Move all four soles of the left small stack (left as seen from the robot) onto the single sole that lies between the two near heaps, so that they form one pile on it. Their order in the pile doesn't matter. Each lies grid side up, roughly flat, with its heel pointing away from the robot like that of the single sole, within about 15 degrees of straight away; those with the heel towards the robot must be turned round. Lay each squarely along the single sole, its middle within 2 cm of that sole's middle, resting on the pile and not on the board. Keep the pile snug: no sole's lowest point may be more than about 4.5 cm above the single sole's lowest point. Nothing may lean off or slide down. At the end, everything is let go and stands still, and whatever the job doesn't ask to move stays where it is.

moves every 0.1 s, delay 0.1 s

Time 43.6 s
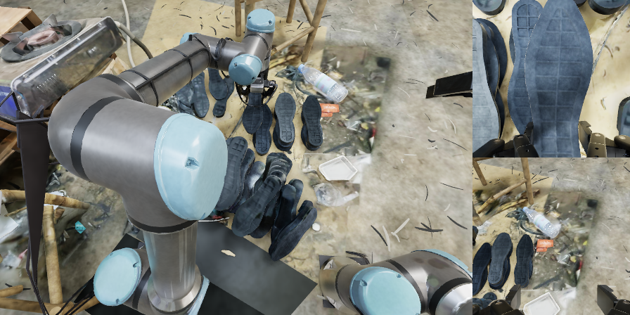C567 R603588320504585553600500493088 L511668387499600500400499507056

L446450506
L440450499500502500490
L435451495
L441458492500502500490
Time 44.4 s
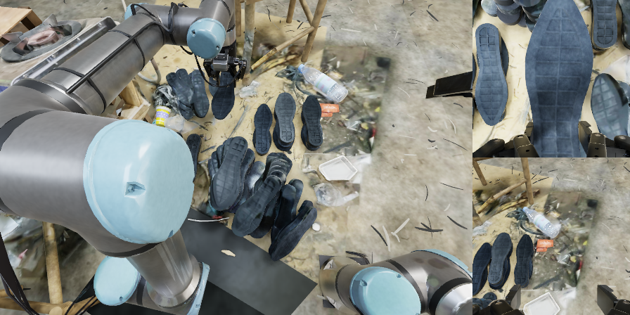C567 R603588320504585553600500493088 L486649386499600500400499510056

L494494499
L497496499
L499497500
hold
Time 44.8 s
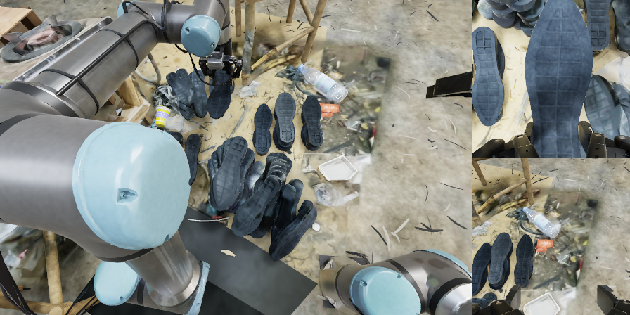C567 R603588320504585553600500493088 L485647386499600501401499510056

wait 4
L499502499
L493507494
L483515487501501500490
L471525477502501501490
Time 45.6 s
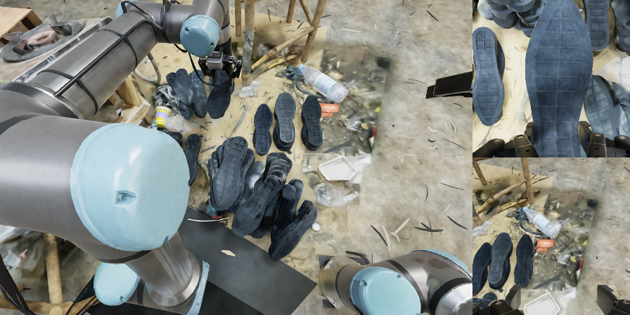C567 R603588320504585553600500493088 L484648385499600501401499510056

L460534466503501502490
L451543455504501503490
L445550444504501503490
L442555433504500504490
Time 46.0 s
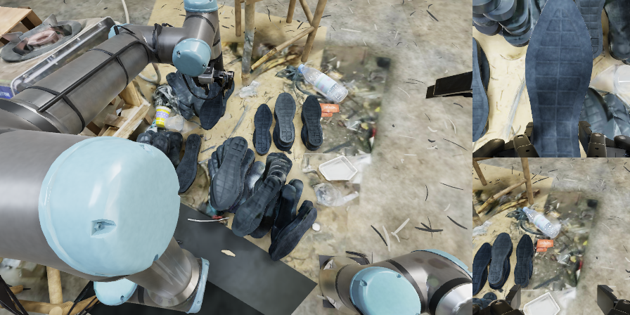C567 R603588320504585553600500493088 L474657377498600503401498511056

L442558424504500504490
L444558418504500504490
L448556415504501504490
L454552417503501504490
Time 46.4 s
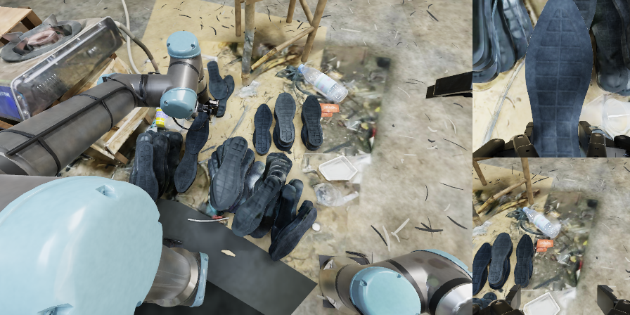C567 R603588320504585553600500493088 L461670359495600507401494511056

L462546423503501504490
L470539434502500504490
L478529450502500503490
L486519467
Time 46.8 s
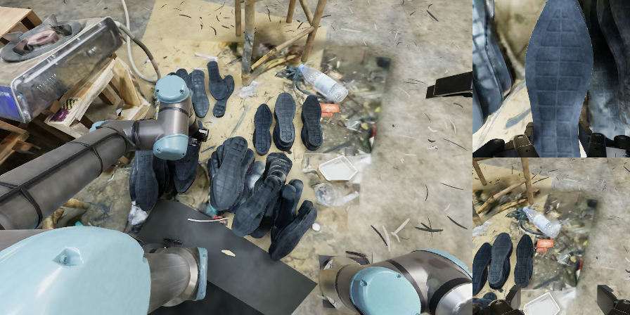C567 R603588320504585553600500493088 L453681341492599509401491512056

L492511480
L495506489
L497503495
L498501497
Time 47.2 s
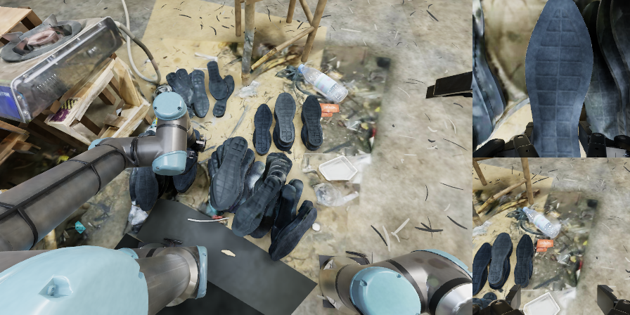C567 R603588320504585553600500493088 L451683336491599510401490511056

L499501499
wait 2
L500504500
L500509500
L500511500
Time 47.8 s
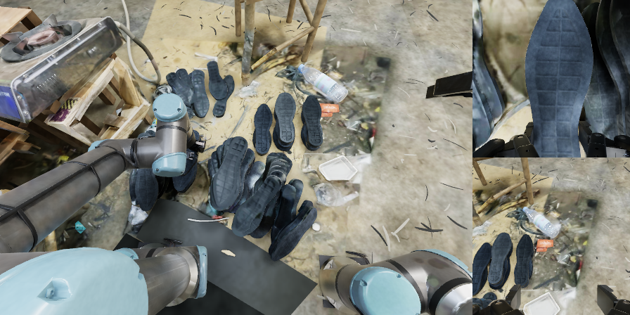C567 R603588320504585553600500493088 L450684336491599510401489511056

L500513500
L500511500
L500510500
L500507500
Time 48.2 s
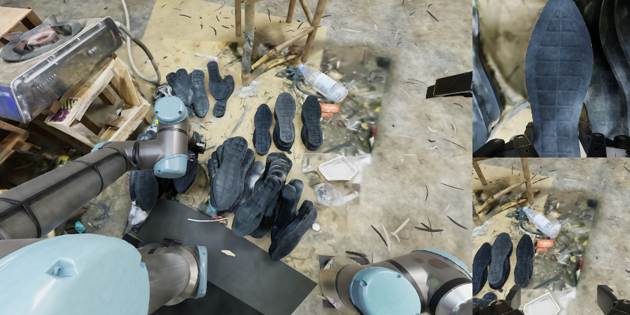C567 R603588320504585553600500493088 L450686336491599510401489511056

L500505500
L500503500499500500514
L500501500499500500512
L501500500499500500512
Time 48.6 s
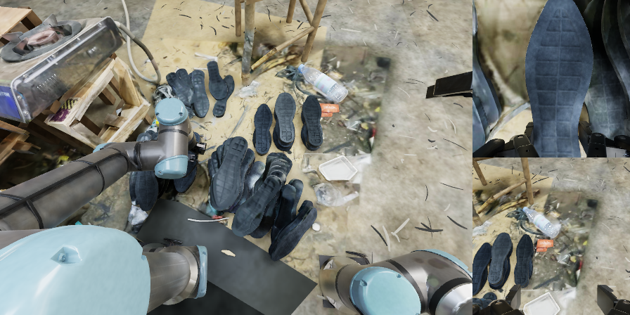C567 R603588320504585553600500493088 L450687336491599510401489511056

L501499500500500500512
L501490500500500499505
L501482500
L502465501499500498500
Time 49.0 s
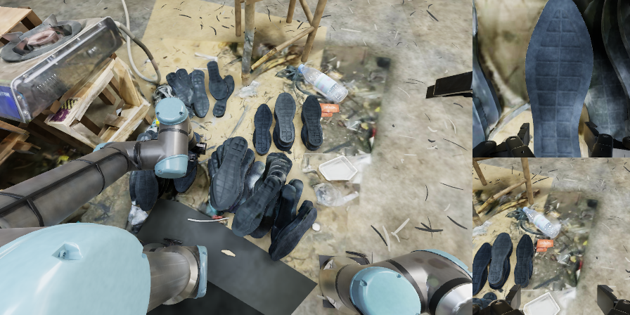C567 R603588320504585553600500493088 L450687336491599509401490511068

L504451502498499497500
L514438506497499497500
L523428509496499496500
L538427515496499496500
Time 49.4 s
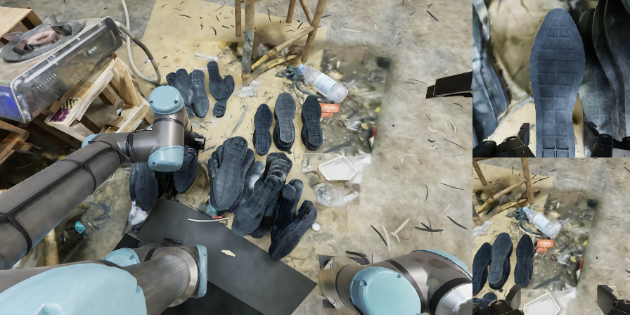C567 R603588320504585553600500493088 L452675337493600507401492511068

L549428519496499495500
L542446515497499496500
L546452517497499496500
L549458518496499496500
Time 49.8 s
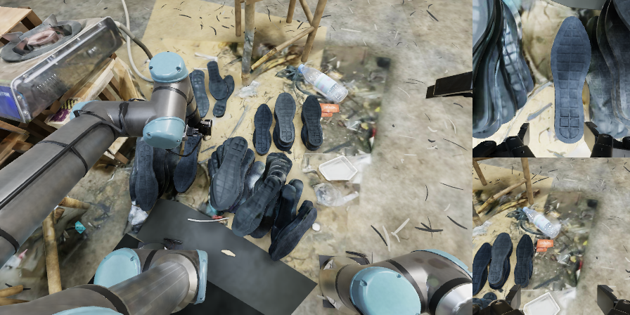C567 R603588320504585553600500493088 L462660341496600504401496510068

L547464518496499497500
L545468517496500497500
L533477512497500498500
L522485507
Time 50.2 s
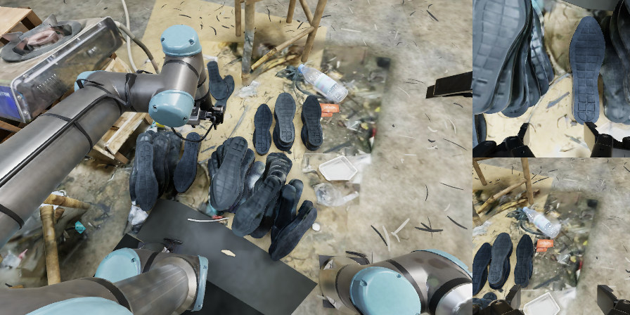C567 R603588320504585553600500493088 L472652345499600501401499510068

L512491504
L506495502
L503497501
L502498500
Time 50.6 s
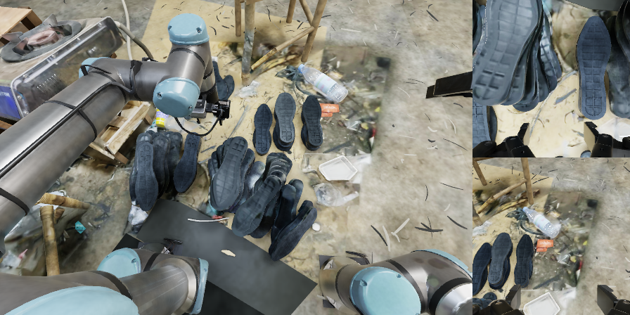C567 R603588320504585553600500493088 L476650347500600499401500510068

hold
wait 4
L508505505
L532519516501498500500
L567540528
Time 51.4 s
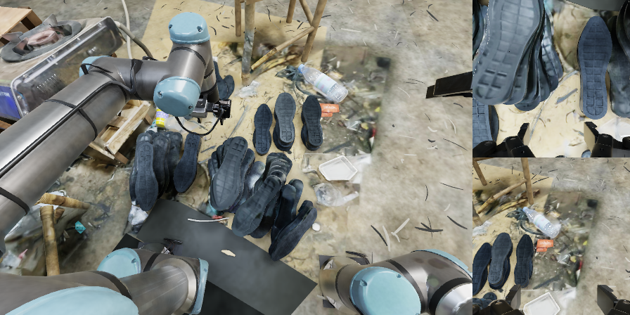C567 R603588320504585553600500493088 L477650347500600500401500510068

L603564534500496500500
L591557528500497500500
L607570522500496500500
L608575513500496500500
